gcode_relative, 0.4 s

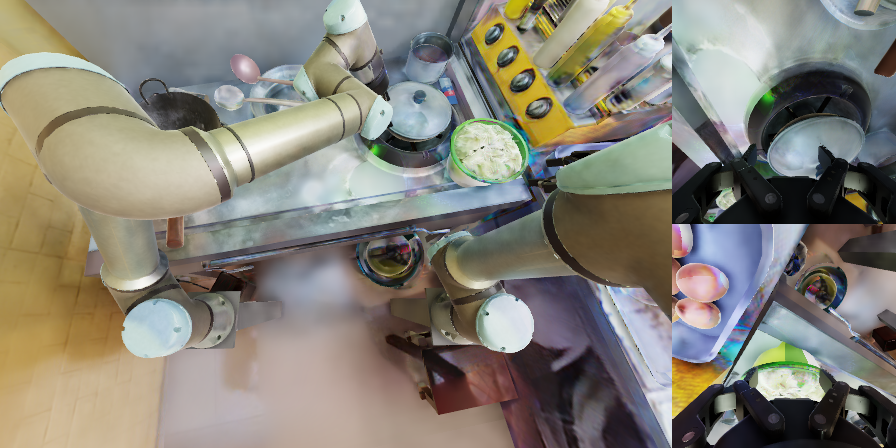R 386 -596 155, 43 38 -82, -66 75 0, 88. L 590 -183 175, 7 -47 -88, 100 0 8, 87. Camera 54 -22 740, 31 1 -95, -2 -100 -1

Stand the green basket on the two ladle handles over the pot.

T1 G91 G1 X3.4 Y1.9 Z-17.3 A0.0 B-0.1 C0.3 S87.6
T2 G91 G1 X-55.1 Y-88.1 Z0.1 A-4.5 B2.1 C1.7 S87.6
